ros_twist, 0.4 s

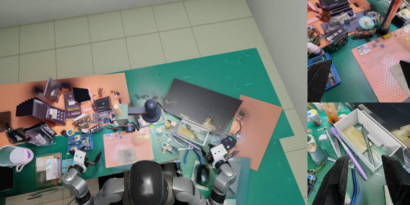R 166 -283 149, 73 34 -59, 41 -91 -2, 39. L 164 279 152, 76 -32 -57, -35 -93 7, 82. Camera 78 -13 1127, 32 -2 -95, -2 -100 1

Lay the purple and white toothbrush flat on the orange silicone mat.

right_twist: {linear: {x: -0.022, y: -0.039, z: -0.158}, angular: {x: -0.36, y: -0.04, z: 0.93}}
right_gripper: {position: 0.023}
left_twist: {linear: {x: 0.000, y: 0.000, z: 0.000}, angular: {x: 0.00, y: 0.00, z: 0.00}}
left_gripper: {position: 0.082}
